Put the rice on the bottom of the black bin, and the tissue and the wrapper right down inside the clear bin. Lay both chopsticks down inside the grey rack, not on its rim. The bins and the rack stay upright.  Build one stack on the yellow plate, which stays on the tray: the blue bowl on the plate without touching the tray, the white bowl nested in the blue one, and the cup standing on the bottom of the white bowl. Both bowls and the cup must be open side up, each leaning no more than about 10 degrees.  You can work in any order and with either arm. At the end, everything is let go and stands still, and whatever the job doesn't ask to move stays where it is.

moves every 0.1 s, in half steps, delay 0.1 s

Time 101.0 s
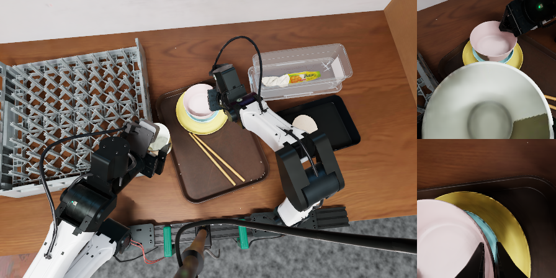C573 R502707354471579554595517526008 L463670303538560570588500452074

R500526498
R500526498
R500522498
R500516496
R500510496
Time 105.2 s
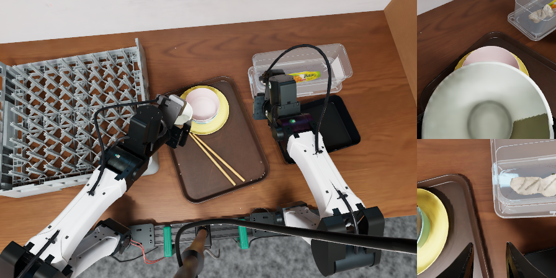C573 R541689340491574566600507506025 L477680325540559570585503448074

R583476468507508491500 L504542498495502506490
R573478471507504493500 L499538494493502507490
R561482472507502495500 L499522494
R548484476505500494500 L500516496
R536490479 L500516496
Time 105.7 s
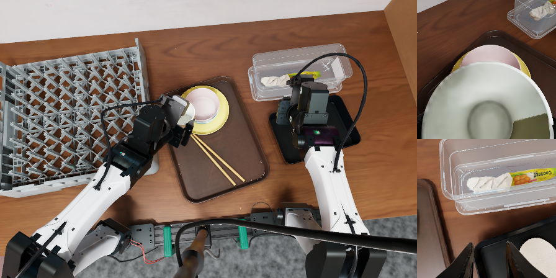C573 R557685336501572569600502497025 L478684326540560569585503447074

R530494481502498496500 L500516496
R524498482 L500516496
R520498484504498498500 L501516494
R515498485 L498514496
R509494489 L498510496
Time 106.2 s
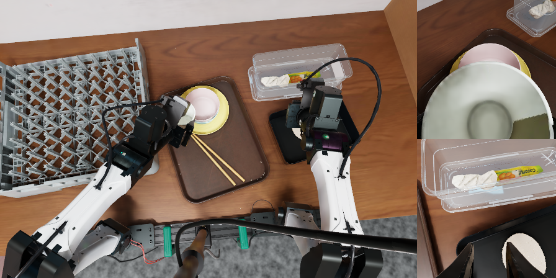C573 R562686333503572569600500495025 L478685325540561568585504447074

R507492493 L498510498
R507492493 L496508498
R505498494502496500500 L498510498
R502504496500496500500 L498508498
R500504496 L496508498
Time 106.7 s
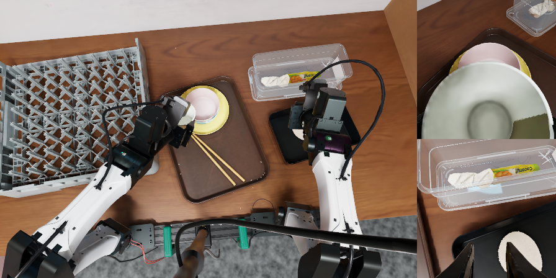C573 R563686333503572569600500495025 L478685325540561568585504447074

R500504496 L498508498
R500504496 L498508498
R500502496 L496508498
L498508498
L498508498
L498508498
L496508498
L498508498
L498508498
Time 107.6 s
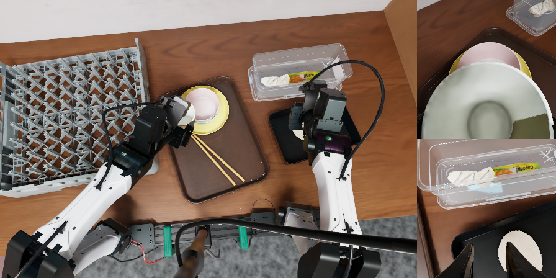C573 R563687332502573569600500497025 L478685325540561568585504447074

L498506498
L498506498
R500496500 L498506498
L498506498
L498504498
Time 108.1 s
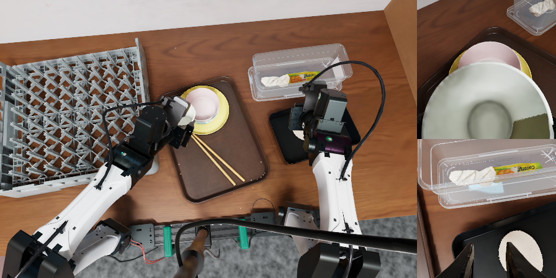C573 R563686332502572569600500497025 L478685325540562568585504447074

L498504498
L498504500
L498504500
L498504500
L498504500
L498504498
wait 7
L516490526502498498490
L532482549504498496490
L542470566507500495490
L549460579509500493490
L552464583509498493490
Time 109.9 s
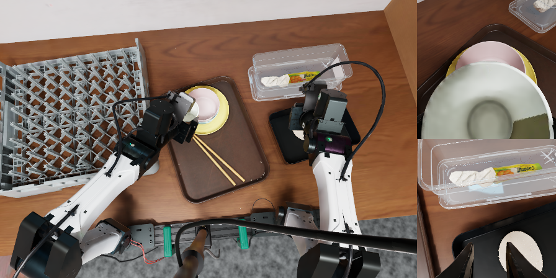C573 R563686332502572569600500497025 L482688332539563567585505447074

L554476585507498495490
L549502577505498494490
L546516571505498494490
L535518554503498494490
L521524530500498496490
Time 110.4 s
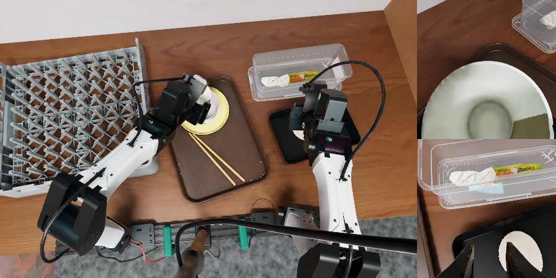C573 R563686332502572569600500497025 L490694345538564567584505447074

L512518517503498494490
L507520509
L502534498496498498490
L497544492492498501490
L499536494494498499490
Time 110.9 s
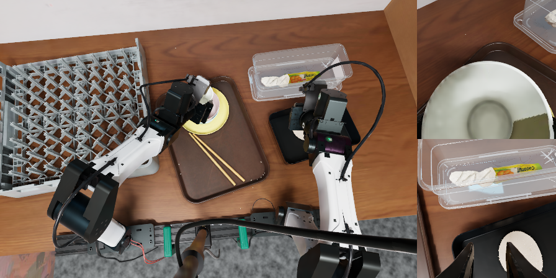C573 R563686332502572569600500497025 L490700346539563567584505447074

L502522498
L502518500
L502520500
L502524500
L502526500
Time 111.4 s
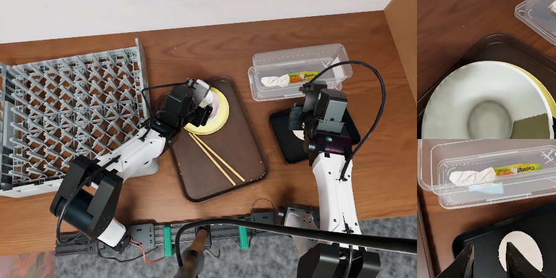C573 R563686332502572569600500497025 L490703346539563567584505447074

L502524500
L502516500
L502510500
L502510500
L502510500
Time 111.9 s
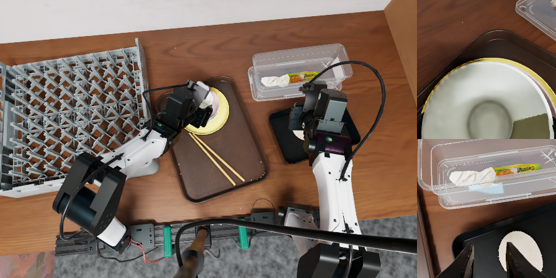C573 R563686332502572569600500497025 L490704346539563568585505447074

L502508498
L502510498
L502508498
L502508498
L502510498
L500508498
L502510498
L502508498
L502508498
L502510498496500500517
L500508498496500500517
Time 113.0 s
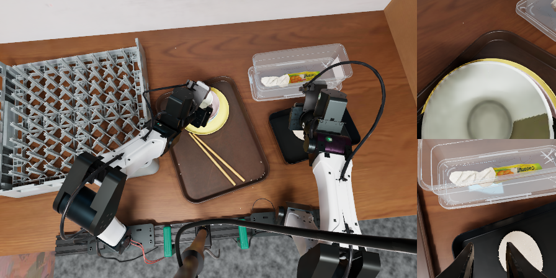C573 R563686332502572569600500497025 L490705346539563568585505447082

L502508498496500500515
L502508498
L502508498
L502506498
L493474485500500498500
L486442473502500496500
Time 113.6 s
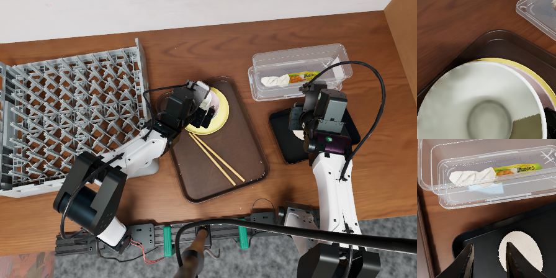C573 R563686332502572569600500497025 L490705346538564567585505447089

L474414451505500494500
L469388441509500493500
L478402436508514501500
L490422437505526509500
L509448447504538516500
